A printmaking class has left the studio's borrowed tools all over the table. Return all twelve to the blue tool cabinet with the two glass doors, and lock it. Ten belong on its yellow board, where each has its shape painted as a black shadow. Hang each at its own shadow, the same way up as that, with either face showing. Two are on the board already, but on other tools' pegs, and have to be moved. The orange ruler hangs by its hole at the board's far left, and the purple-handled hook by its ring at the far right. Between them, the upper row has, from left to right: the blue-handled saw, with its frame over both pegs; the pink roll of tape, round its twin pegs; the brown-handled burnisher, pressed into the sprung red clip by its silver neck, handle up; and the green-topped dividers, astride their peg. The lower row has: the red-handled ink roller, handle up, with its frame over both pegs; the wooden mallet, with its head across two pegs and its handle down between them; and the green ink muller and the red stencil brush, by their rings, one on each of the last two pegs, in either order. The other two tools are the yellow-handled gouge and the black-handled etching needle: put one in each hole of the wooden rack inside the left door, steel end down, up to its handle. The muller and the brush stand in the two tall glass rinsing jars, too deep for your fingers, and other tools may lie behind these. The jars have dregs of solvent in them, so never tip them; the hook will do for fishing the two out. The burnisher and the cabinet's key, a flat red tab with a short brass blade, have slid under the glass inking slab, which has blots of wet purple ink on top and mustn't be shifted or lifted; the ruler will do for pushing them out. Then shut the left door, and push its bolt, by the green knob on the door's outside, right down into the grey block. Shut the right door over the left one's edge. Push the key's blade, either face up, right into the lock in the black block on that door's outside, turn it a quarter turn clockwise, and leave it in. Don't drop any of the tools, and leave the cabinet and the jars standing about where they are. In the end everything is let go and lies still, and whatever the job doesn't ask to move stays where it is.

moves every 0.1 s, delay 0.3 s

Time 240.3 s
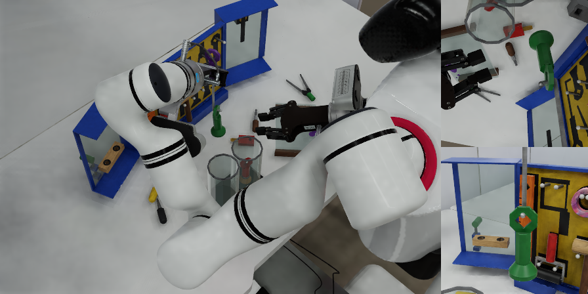C552 R518725440409537519520500598030e645678426 L494682440524563574405500531013e492666344

Re500499506 L499500507
Re500499506 L500500503
hold
hold
hold
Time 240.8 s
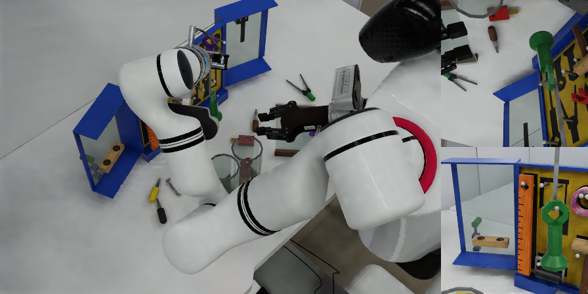C552 R518725440409537519521500598030e645678427 L493682446517562576403499523013e494667348

hold
hold
hold
hold
R495497501500499499500
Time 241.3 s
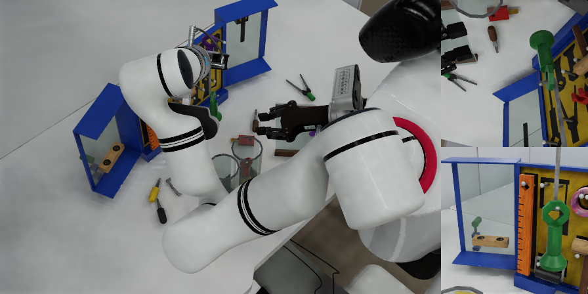C552 R518725441409537519521500598030e645678428 L493682446517562576403499523013e494667348

R490495502
R487491503499499500500
R488492502499498499500
R477486505500497498500
R466481507500496497500
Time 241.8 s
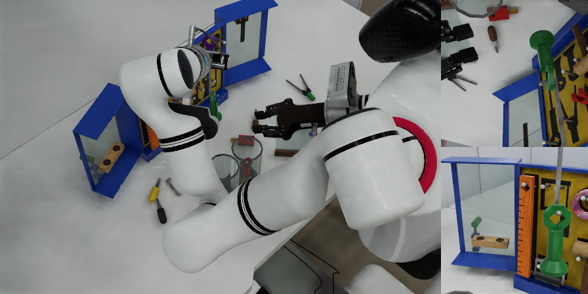C552 R515724441410539518520500598030e640677436 L493682446517562576403499523013e494667348

R463480505500496498500
R466483505500497499500
R474494503
R480501502
R484505499499499500491
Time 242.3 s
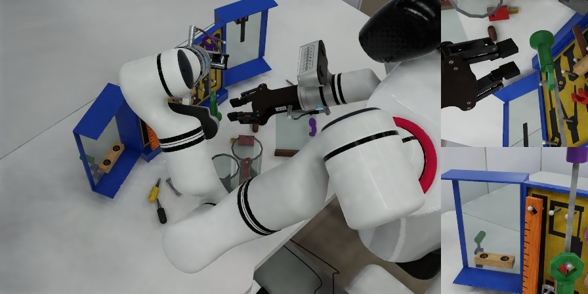C552 R501717445411543513515501599030e626675452 L493682446517562576403499523013e494667348

R485503498499499500491
R491502499499500500494
R496499498
R499499498500500501479
R499499499500500500479
